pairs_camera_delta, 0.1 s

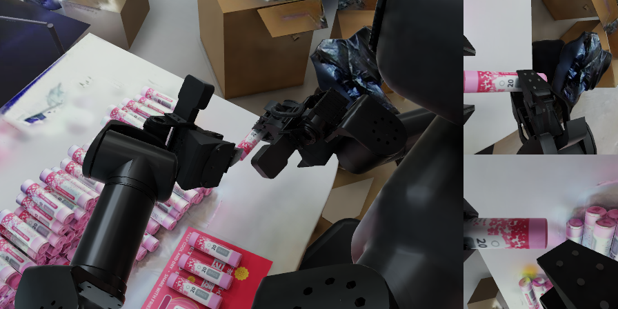R 66 -52 1001, -44 5 90, -66 -70 -29, 20. L -8 -14 943, 59 -3 81, 72 47 -51, 47. Camera 954, 0 -53 -85

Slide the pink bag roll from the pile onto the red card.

R: position x=+0 y=-1 z=-1 rotation rx=+0.0 ry=-0.1 rz=+0.3 grip=-20 | L: position x=+2 y=+0 z=+1 rotation rx=-0.1 ry=+0.3 rz=+0.0 grip=+1
